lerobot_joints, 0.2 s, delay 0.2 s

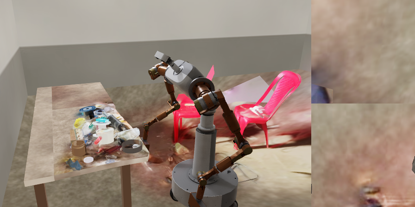R joints 116 -88 -70 -79 12 52 -7, 408 -429 -437, 15 1 -99, 2 -100 0, 84. L joints 72 98 -93 -83 9 45 -15, 329 451 -430, 16 -2 -99, -2 -100 1, 84. Camera 1034 1696 884, -31 -89 -34, -94 33 0
{"right_j1.pos": 116.3, "right_j2.pos": -87.5, "right_j3.pos": -69.6, "right_j4.pos": -79.3, "right_j5.pos": 11.7, "right_j6.pos": 52.4, "right_j7.pos": -7.4, "right_grip.pos": 100, "left_j1.pos": 72.0, "left_j2.pos": 98.1, "left_j3.pos": -93.4, "left_j4.pos": -83.3, "left_j5.pos": 9.3, "left_j6.pos": 44.8, "left_j7.pos": -15.4, "left_grip.pos": 100}

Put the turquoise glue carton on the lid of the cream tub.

{"right_j1.pos": 112.4, "right_j2.pos": -84.2, "right_j3.pos": -68.1, "right_j4.pos": -88.0, "right_j5.pos": 22.5, "right_j6.pos": 59.2, "right_j7.pos": -10.3, "right_grip.pos": 100, "left_j1.pos": 72.2, "left_j2.pos": 97.7, "left_j3.pos": -93.4, "left_j4.pos": -83.2, "left_j5.pos": 8.8, "left_j6.pos": 44.6, "left_j7.pos": -15.3, "left_grip.pos": 100}
